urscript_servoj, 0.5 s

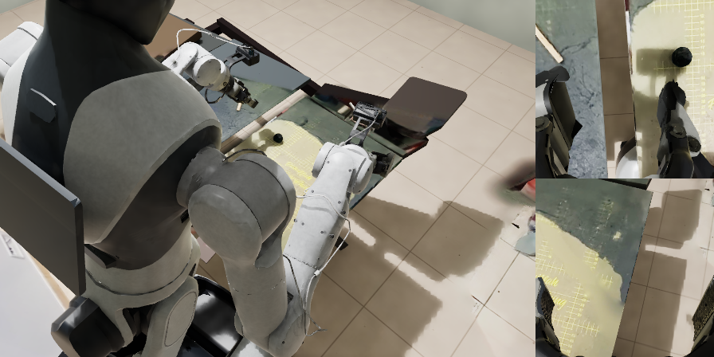R joints -89 -74 92 -127 -75 2 64, 455 -257 205, 81 8 -58, 12 -99 2, 120. L joints 71 -87 -77 -103 83 2 -74, 503 162 138, 60 -12 -79, -21 -98 0, 67. Camera -255 -470 982, 51 37 -78, 59 -81 1
servoj([-1.5566, -1.2850, 1.5996, -2.2205, -1.3085, 0.0372, 1.1251]) # right
rq_move(0) # right
servoj([1.2317, -1.5125, -1.3500, -1.7890, 1.4528, 0.0277, -1.2925]) # left
rq_move(112) # left

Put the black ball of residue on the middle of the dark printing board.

servoj([1.1186, -1.6294, -1.2507, -1.5641, 1.5295, 0.1064, -1.2849]) # left
rq_move(123) # left
